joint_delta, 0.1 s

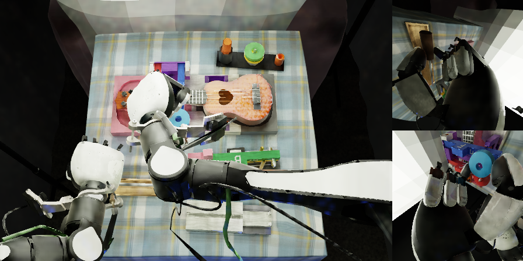R joints -11 -101 63 -76 -62 -10, 452 53 110, 4 -1 -100, -92 -39 -3, 41, tips 40 108 71, 45 44 84, 26 79 3, 39 82 -12, 57 74 -22. L joints 48 -54 31 106 66 -42, 343 216 30, 1 1 -100, 100 -6 1, 16, tips 24 -93 79, 24 -53 84, 19 -76 14, 35 -76 4, 52 -75 -7. Camera 151 -9 869, 34 3 -94, 1 -100 -3

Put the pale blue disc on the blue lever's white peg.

R488500501489506510459t500500500 L504494509502492496484t500499500i500500500
